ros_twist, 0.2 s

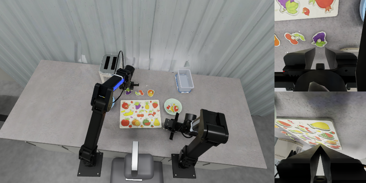R 233 -180 73, 40 64 -66, -92 30 -26, 0. L 495 83 86, 22 -2 -97, 4 100 -1, 24. Camera -104 19 1037, 52 -1 -86, 2 -100 2

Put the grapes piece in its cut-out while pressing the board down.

right_twist: {linear: {x: -0.001, y: 0.018, z: -0.044}, angular: {x: 0.03, y: -0.04, z: 0.34}}
right_gripper: {position: 0.000}
left_twist: {linear: {x: 0.041, y: -0.026, z: -0.065}, angular: {x: 0.00, y: 0.18, z: -0.01}}
left_gripper: {position: 0.024}
